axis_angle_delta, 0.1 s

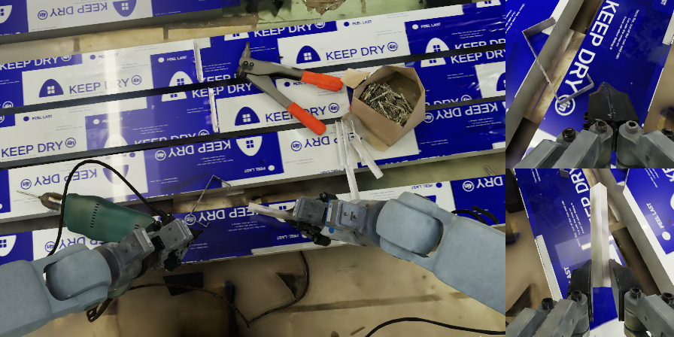R 313 -36 151, 10 58 -81, 99 -8 7, 15. L 264 130 129, 40 -52 -76, -79 -62 1, 0. Camera 136 12 1331, 21 3 -98, 12 -99 0

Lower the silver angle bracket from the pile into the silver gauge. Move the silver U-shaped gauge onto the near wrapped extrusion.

right position: 0.0 0.0 0.0; rotation: -0.39 -0.55 -0.74 0.1; gripper: 0.0
left position: 0.2 0.2 -0.2; rotation: 0.21 -0.04 0.98 2.4; gripper: 4.0
